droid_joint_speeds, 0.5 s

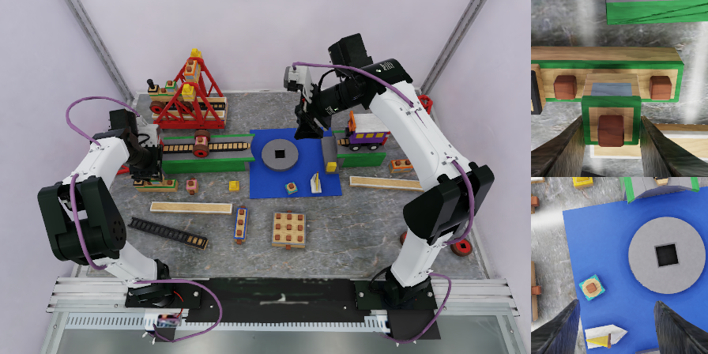R joints 23 106 113 -64 -41 -44, 354 -54 274, 12 77 -63, 99 -16 -2, 45. L joints 13 94 66 -42 5 12, 326 372 77, 34 0 -94, -1 -100 0, 31. Camera -110 4 850, 49 3 -87, 1 -100 -3

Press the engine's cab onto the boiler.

[0.00, 0.00, 0.00, 0.00, 0.00, 0.00, 0.47, 0.00, 0.00, -0.04, 0.04, 0.00, 0.00, 0.79]
